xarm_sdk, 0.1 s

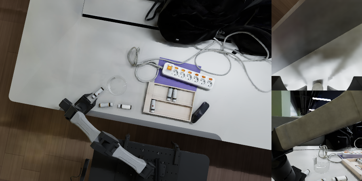R 346 393 19, 44 -18 -88, 59 79 13, 40. Camera 326 114 1508, 7 2 -100, 18 -98 -1
arm.set_servo_cartesian([346.0, 392.5, 18.5, 171.5, 27.0, 139.3])
arm.set_gripper_position(460)

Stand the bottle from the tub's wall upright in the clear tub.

arm.set_servo_cartesian([346.6, 394.5, 18.6, 171.0, 27.2, 139.0])
arm.set_gripper_position(462)
